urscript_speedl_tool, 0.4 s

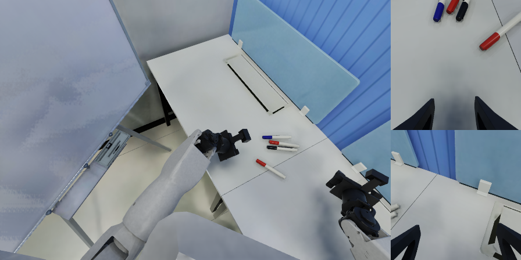R 534 661 178, 53 49 69, 79 -1 -61, 81. L 158 715 323, 62 75 23, 25 9 -96, 42. Base. Head 22 60. Camera 817, 0 87 49, 100 0 0

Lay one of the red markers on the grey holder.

speedl(in_tool([0.000, 0.000, 0.000, 0.00, 0.00, 0.00]), a=5) # right
rq_move(23) # right
speedl(in_tool([0.062, 0.063, 0.091, -0.42, 0.05, 0.41]), a=5) # left
rq_move(134) # left
set_base([0.000, 0.000, 0.000])
set_head([0.00, 0.00])
